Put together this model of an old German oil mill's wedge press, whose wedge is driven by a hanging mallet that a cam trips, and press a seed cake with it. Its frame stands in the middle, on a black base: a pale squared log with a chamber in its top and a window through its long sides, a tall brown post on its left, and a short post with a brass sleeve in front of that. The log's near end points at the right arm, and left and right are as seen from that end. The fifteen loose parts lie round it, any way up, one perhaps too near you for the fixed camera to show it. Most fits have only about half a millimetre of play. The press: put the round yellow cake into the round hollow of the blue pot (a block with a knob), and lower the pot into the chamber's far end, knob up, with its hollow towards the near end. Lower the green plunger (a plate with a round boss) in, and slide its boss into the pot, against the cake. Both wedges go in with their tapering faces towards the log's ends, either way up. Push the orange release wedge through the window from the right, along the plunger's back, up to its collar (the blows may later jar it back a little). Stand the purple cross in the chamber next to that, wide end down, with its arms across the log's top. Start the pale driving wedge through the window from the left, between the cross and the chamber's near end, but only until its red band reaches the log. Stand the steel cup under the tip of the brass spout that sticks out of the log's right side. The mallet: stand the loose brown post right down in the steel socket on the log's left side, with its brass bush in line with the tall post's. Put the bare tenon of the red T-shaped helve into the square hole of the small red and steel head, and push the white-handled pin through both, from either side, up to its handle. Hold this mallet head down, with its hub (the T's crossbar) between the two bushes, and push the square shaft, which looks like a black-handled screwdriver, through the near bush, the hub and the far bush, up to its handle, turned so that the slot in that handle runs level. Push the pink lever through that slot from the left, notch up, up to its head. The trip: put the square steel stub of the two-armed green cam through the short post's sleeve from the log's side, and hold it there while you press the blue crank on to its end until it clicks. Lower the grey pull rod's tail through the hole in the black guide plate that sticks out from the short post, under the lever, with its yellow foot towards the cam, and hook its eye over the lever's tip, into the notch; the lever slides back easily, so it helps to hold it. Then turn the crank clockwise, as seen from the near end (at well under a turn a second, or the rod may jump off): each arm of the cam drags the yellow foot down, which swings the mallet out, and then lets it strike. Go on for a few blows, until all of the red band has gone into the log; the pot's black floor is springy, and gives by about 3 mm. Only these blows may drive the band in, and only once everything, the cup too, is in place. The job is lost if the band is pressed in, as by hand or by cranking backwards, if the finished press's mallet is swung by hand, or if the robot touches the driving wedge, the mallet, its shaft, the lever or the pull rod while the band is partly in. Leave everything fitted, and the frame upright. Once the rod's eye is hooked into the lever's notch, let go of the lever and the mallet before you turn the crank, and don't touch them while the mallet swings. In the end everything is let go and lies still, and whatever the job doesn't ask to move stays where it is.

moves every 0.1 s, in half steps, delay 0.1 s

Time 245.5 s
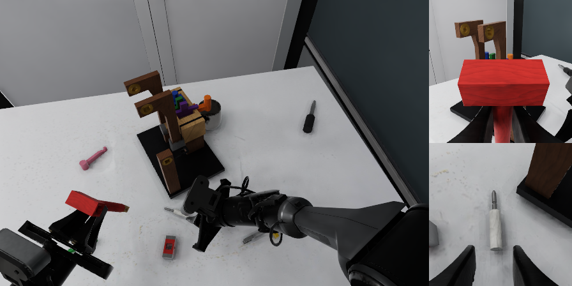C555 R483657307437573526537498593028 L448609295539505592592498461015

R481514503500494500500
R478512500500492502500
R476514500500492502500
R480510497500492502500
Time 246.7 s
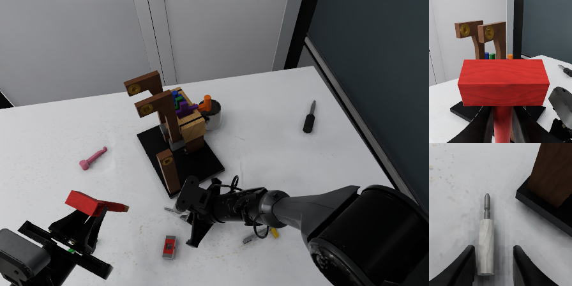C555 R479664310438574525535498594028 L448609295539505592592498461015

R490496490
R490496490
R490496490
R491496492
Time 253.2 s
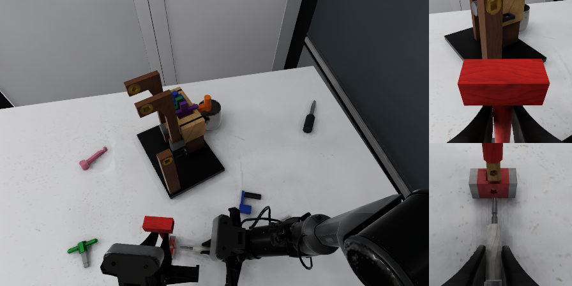C555 R490661287424564509510498599011 L472630290507539592600497494015

L496506497
L494508499
L494510499
L494514499
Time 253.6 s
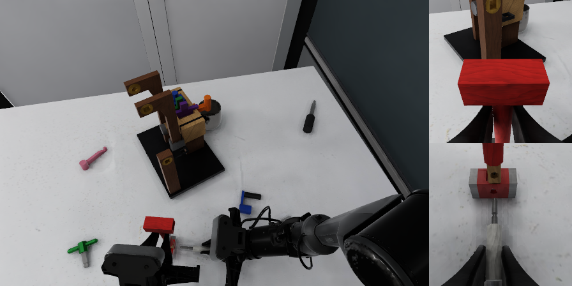C555 R490661287424564509510498599011 L472631290507538592600496494015

L494516497
L492516497
L492516497497502506490
L493516495497502506490
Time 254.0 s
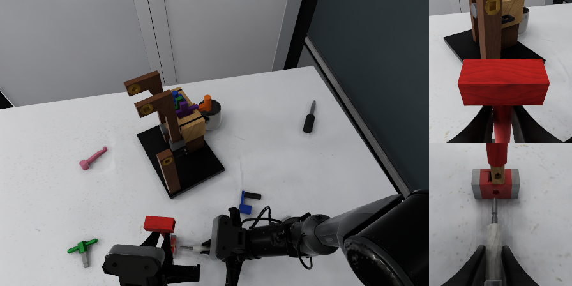C555 R490661287424564509510498599011 L472631291507537593600496494015

L493516495497502506490
L493516495497504506490
L493516495497502506490
L492514497495502505490
L492514497495500505490
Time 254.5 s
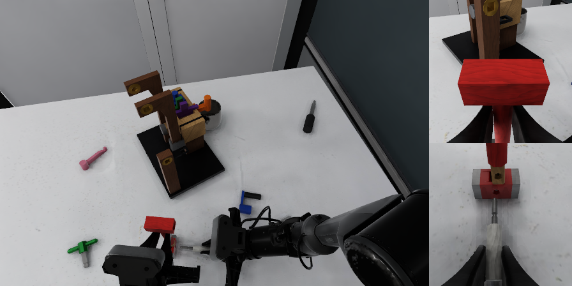C555 R490661287424564509510498599011 L473631290508536593600496493015

L494514497
L496512497
L498510498
L498508498
L498508498
L498506498
L498506498
L498506498
L498506498
L498506498
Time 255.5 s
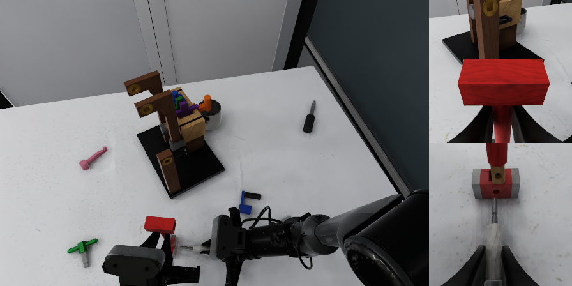C555 R490661287424564509510498599011 L473631290508536593600497492015

L498506498
L498506498
L498506500
L498506500
L498502500
L498498502
L498494502
L497490504498498498490
L495486503
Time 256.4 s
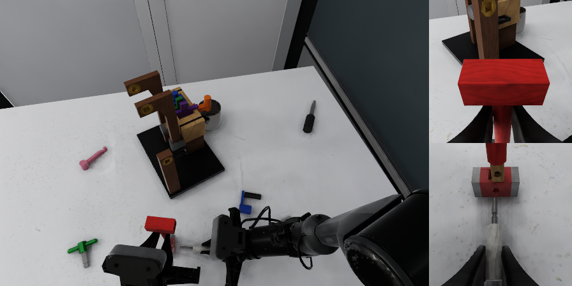C555 R490661287424564509510498599011 L473631290508537593600500491015

L495484505499496496490
L495484505499496496490
L497484504499496496490
L499484504501496494490
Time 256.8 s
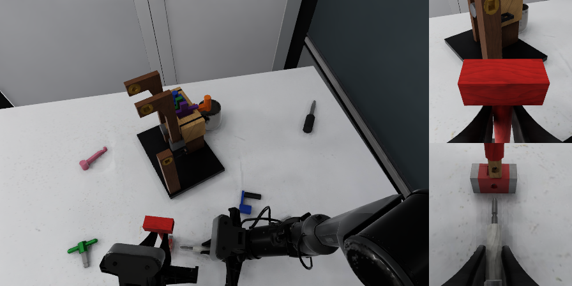C555 R490661287424564509510498599011 L471631290507538592600501492015

L501484504501496492490
L503484505501498492490
L503484505501498492490
L505486505503498492490
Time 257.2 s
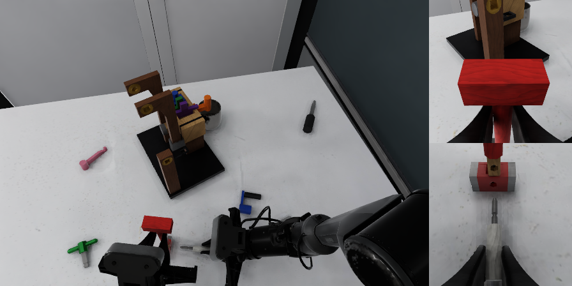C555 R490661287424564509510498599011 L471631290506539592600501493015

L506486503503498494490
L508488503
L506488503
L506490503
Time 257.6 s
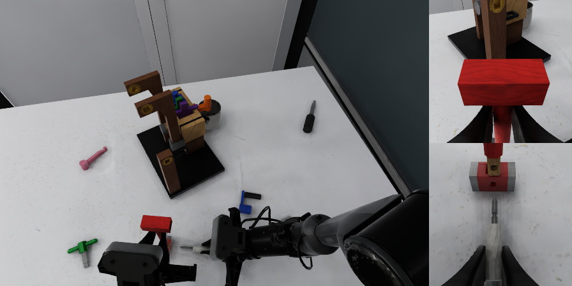C555 R490661287424564509510498599011 L471631290505540592600500494015

L506490501
L506490503
L504490503
L504492503
L502492502
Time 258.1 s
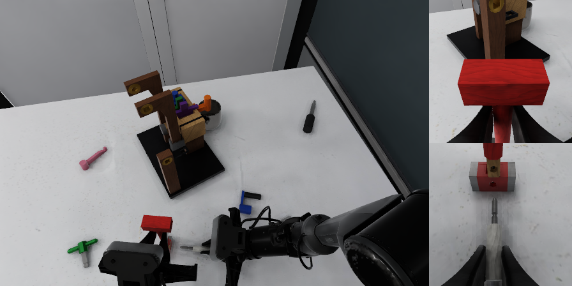C555 R490661287424564509510498599011 L471631290506540591600499494015

L500492502
L500492502
L500494502
L500494502
L500494502
L498496502
L498496502
hold
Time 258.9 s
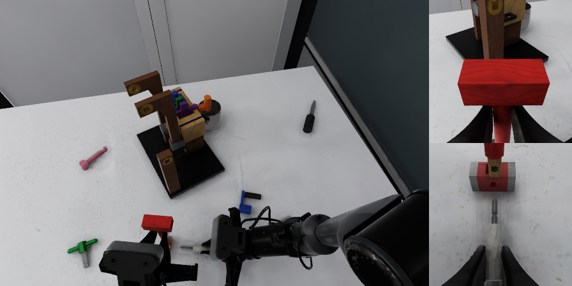C555 R490661287424564509510498599011 L471630291506540592600499494015

hold
hold
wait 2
L499502496500504500490
L497502491500508498490
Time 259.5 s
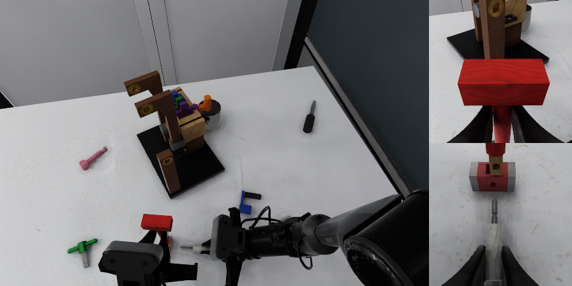C555 R490661287424564509510498599011 L471629291506539592600498494015

L497504491500508500490
L495510493
L497512495
L495514495
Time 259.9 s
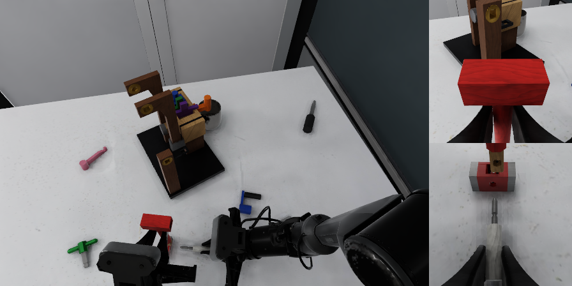C555 R490661287424564509510498599011 L471628290509537592600497491015

L495514493
L497514493
L497512495
L498508498
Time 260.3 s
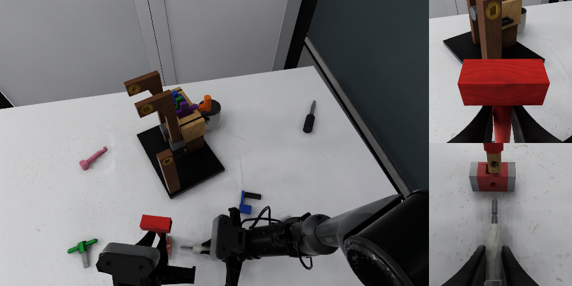C555 R490661287424564509510498599011 L471629290509538592600498491015

L498504498
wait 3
L496500501
L491500503
L489500502
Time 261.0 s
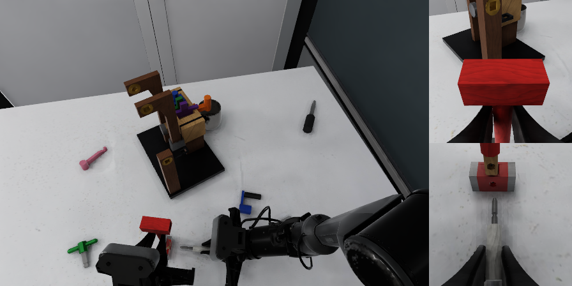C555 R490661287424564509510498599011 L471630290510539592599498490015

L489500502
L494500501
hold
hold
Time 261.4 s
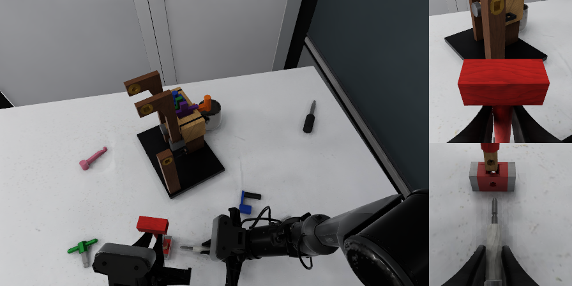C555 R490661287424564509510498599011 L469630290510539592599498490015

hold
L498500502
L498502502
L498504502
L500504500
L500506500500498500490
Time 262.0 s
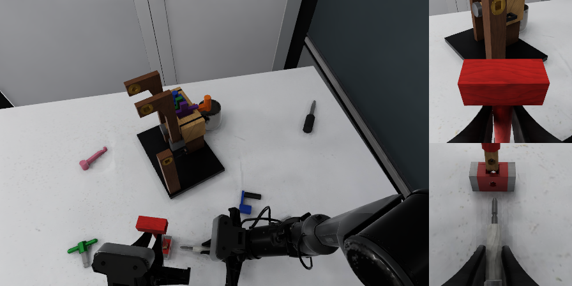C555 R490661287424564509510498599011 L469630290510539592599498490015

L500506500
L500508502
L498508502
L498512502
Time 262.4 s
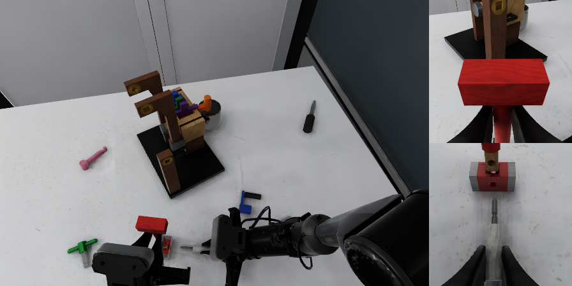C555 R490661287424564509510498599011 L469630290510539592599497490015

L500514502
L500518502
L500518500
L498516500
